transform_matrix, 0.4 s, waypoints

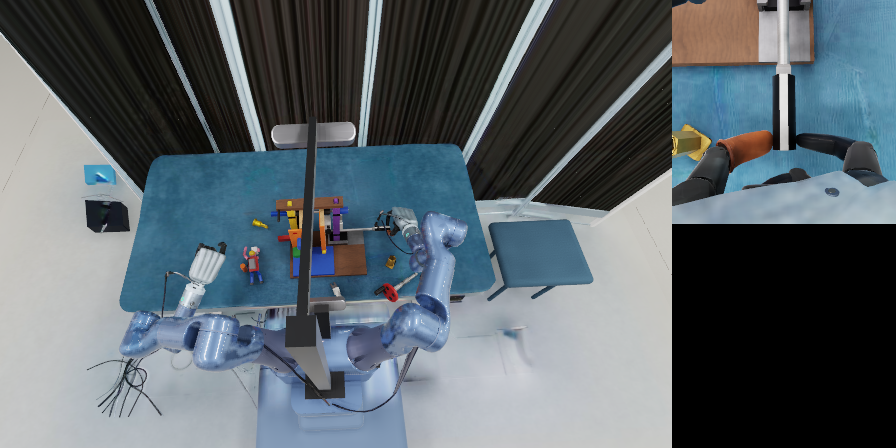R 457 -246 74, -2 49 -87, 100 -1 -3, 18, tips 4 103 106, -8 120 133, -13 79 74, -29 85 66, -47 88 59. L 341 352 198, 76 0 -65, 52 -60 61, 30, tips -2 101 114, 14 130 135, 23 76 91, 36 82 75, 55 87 71. Camera -157 -29 1265, 47 -2 -88, -5 -100 -1
right matrix: 0.018 1.000 -0.021 0.457 0.870 -0.005 0.493 -0.246 0.493 -0.027 -0.870 0.074; gripper: 0.018; thumb: 0.004 0.103 0.106; index: -0.008 0.120 0.133; middle: -0.013 0.079 0.074; ring: -0.029 0.085 0.066; little: -0.047 0.088 0.059
left matrix: 0.388 0.520 0.761 0.341 0.798 -0.602 0.005 0.352 0.461 0.606 -0.649 0.198; gripper: 0.030; thumb: -0.002 0.101 0.114; index: 0.014 0.130 0.135; middle: 0.023 0.076 0.091; ring: 0.036 0.082 0.075; little: 0.055 0.087 0.071

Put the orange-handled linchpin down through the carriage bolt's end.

right matrix: 0.014 1.000 -0.020 0.458 0.866 -0.002 0.499 -0.231 0.499 -0.024 -0.866 0.074; gripper: 0.000; thumb: 0.003 0.103 0.107; index: -0.008 0.119 0.133
left matrix: 0.388 0.521 0.761 0.341 0.799 -0.601 0.004 0.352 0.459 0.606 -0.649 0.198; gripper: 0.037; thumb: -0.002 0.102 0.113; ring: 0.036 0.082 0.076
